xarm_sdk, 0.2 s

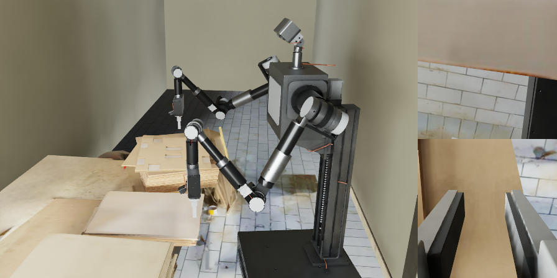R 578 -417 174, -1 0 -100, -9 -100 0, 19. L 527 432 136, -1 3 -100, 2 -100 -3, 82. Base. Camera 561 1825 913, -6 -94 -34, -100 6 0
right.set_servo_cartesian([578.5, -417.4, 174.3, 179.8, 0.7, -5.0])
right.set_gripper_position(194)
left.set_servo_cartesian([527.0, 431.6, 136.1, -178.4, 0.7, 1.2])
left.set_gripper_position(850)
base.move(0.0, 0.0, 0.0)

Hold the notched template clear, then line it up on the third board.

right.set_servo_cartesian([622.5, -413.3, 167.1, 179.7, 0.7, -7.1])
right.set_gripper_position(0)
left.set_servo_cartesian([527.0, 431.7, 136.1, -178.5, 0.9, 1.1])
